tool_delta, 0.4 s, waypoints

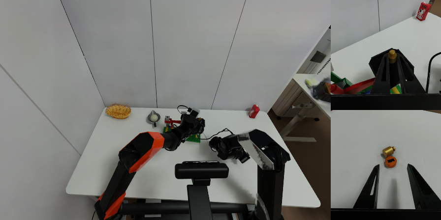R 437 728 400, 86 40 31, 34 1 -94, 40. L 180 606 519, 62 26 74, 77 -1 -64, 13. Camera 773, 0 71 70, 100 1 0

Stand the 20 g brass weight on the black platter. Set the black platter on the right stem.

R500500500500500500499 L489500503500504500487
